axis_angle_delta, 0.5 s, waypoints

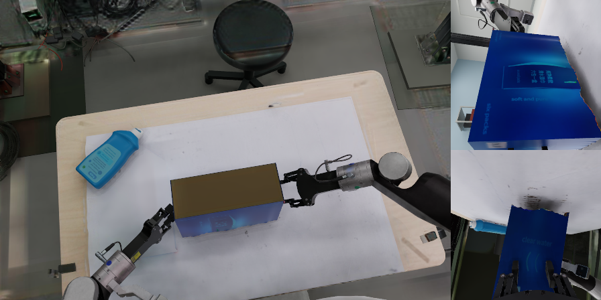R 390 -126 118, 6 86 -51, -99 -1 -13, 39. L 378 154 115, 64 -75 -16, -21 3 -98, 39. Camera 163 55 1057, 35 -6 -93, -16 -99 0

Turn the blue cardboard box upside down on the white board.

right position: 0.1 0.6 -1.1; rotation: -0.27 -0.94 0.22 2.6; gripper: 3.9
left position: 0.2 -0.4 -1.5; rotation: -0.09 -1.00 -0.01 2.0; gripper: 3.9
